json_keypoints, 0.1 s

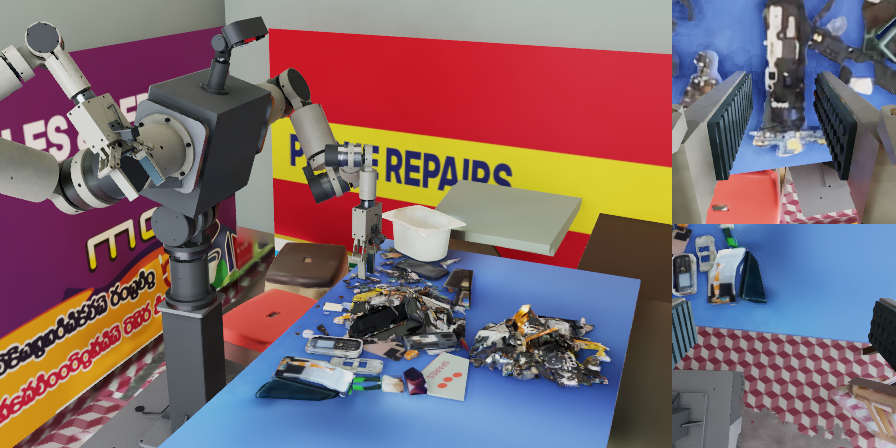R 176 -513 424, 57 4 -82, 3 -100 -3, 76. L 364 160 25, -1 0 -100, -24 -97 0, 31. Camera 932 -1612 833, -32 88 -34, 94 35 0
{"right": {"points": [107.4, -517.1, 522.4, 174.6, -464.9, 425.2, 177.1, -560.4, 422.6]}, "left": {"points": [365.0, 160.1, 144.5, 358.1, 135.0, 24.6, 370.6, 184.8, 24.5]}}

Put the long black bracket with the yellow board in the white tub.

{"left": {"points": [365.2, 159.9, 138.5, 358.1, 135.5, 18.5, 370.4, 184.2, 18.4]}}
